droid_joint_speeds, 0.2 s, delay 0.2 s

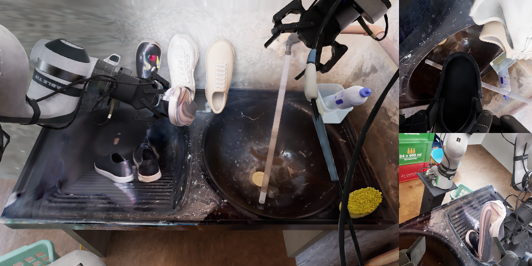R joints 2 -1 -16 -97 40 64 -155, 434 -169 375, -36 69 -62, 63 68 39, 89. L joints 43 6 -39 -127 -61 106 -12, 502 66 168, -5 -88 -47, 76 -34 56, 54. Camera -2 7 707, 61 -2 -79, -1 -100 2

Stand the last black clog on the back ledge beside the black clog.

[0.00, 0.02, 0.00, 0.02, 0.00, -0.02, 0.00, 0.00, 0.07, -0.08, 0.07, -0.14, -0.20, 0.14, -0.08, 0.84]
